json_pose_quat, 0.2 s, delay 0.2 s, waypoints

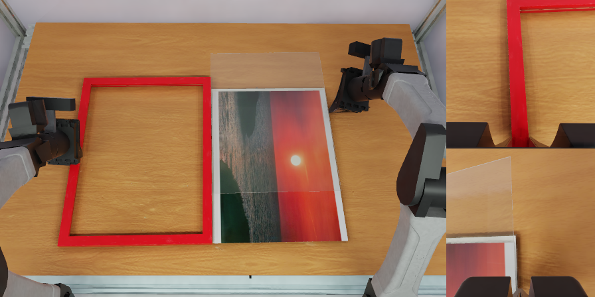R 486 -292 22, 42 28 -86, -2 -95 -32, 0. L 357 350 24, 55 -4 -83, -5 -100 1, 19. Camera 18 5 843, 40 -1 -92, 0 -100 2
{"right": {"position": [0.486, -0.292, 0.022], "rotation": [0.154, -0.964, 0.046, -0.211], "gripper": 0.000}, "left": {"position": [0.357, 0.350, 0.024], "rotation": [0.011, 0.957, -0.024, 0.289], "gripper": 0.019}}

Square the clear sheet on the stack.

{"right": {"position": [0.484, -0.302, 0.016], "rotation": [0.132, -0.968, 0.050, -0.206]}, "left": {"position": [0.357, 0.349, 0.024], "rotation": [0.013, 0.957, -0.026, 0.289], "gripper": 0.000}}
